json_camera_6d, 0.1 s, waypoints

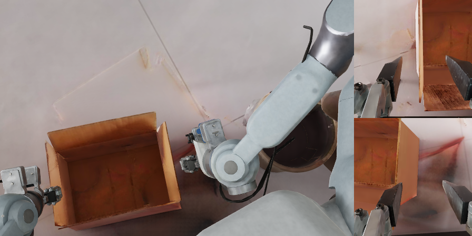R 41 107 1151, -24 7 97, 93 -28 25, 52. L -333 190 1127, -6 0 100, 98 -20 6, 53. Camera 1446, 0 -25 -97
{"right": {"position": [0.041, 0.107, 1.151], "rotation": [-0.286, -0.958, -0.005, 0.927, -0.278, 0.251], "gripper": 0.052}, "left": {"position": [-0.333, 0.190, 1.127], "rotation": [-0.200, -0.980, -0.014, 0.978, -0.200, 0.055], "gripper": 0.053}}

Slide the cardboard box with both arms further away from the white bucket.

{"right": {"position": [0.019, 0.117, 1.149], "rotation": [-0.200, -0.980, -0.003, 0.947, -0.194, 0.256], "gripper": 0.052}, "left": {"position": [-0.333, 0.190, 1.127], "rotation": [-0.188, -0.982, -0.013, 0.980, -0.189, 0.060], "gripper": 0.052}}
